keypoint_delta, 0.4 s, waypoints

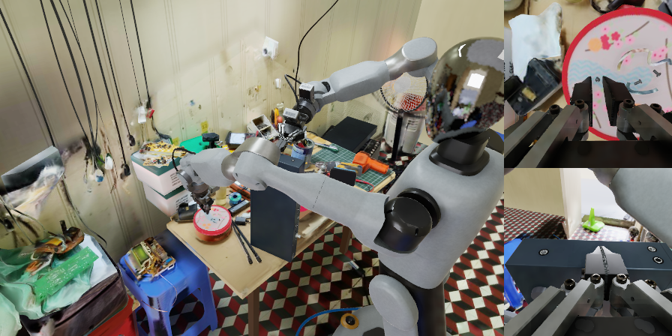R 72 597 903, -49 27 -83, -87 -3 50, 1. L -181 950 1025, 3 95 30, 79 16 -59, 14. Camera 1023, 0 59 81, 100 0 0

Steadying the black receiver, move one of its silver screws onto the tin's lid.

R504517501508508500500509504 L502489499498500498499500499
